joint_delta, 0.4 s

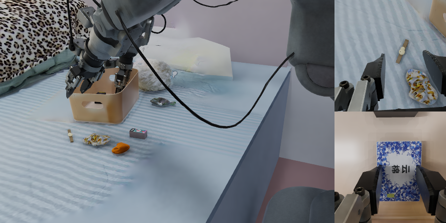R joints 21 83 -107 45 139 -36 13, 666 -81 24, 22 6 -97, 27 -96 0, 37. L joints -8 -26 65 -102 -96 23 -25, 583 253 166, 62 -17 -77, -26 -97 0, 41. Camera -35 964 499, 40 -83 -39, -90 -43 0

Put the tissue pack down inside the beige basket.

R496504501494499499496463 L500500500500500500500501
